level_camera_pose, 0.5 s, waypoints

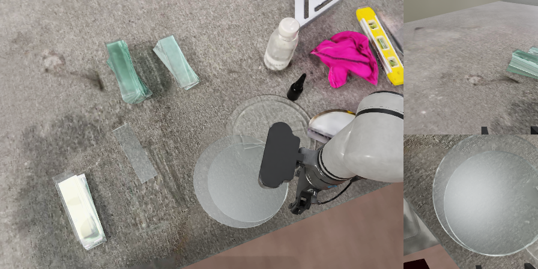R 198 663 137, 0 100 1, 28 -1 96, 61. L -416 572 186, 30 58 75, 92 1 -38, 62. Camera 705, 1 93 36, 100 -1 0
R550666284500600501528499596061 L396643297530558575592501462062

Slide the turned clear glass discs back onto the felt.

R536666287500600500525500597052
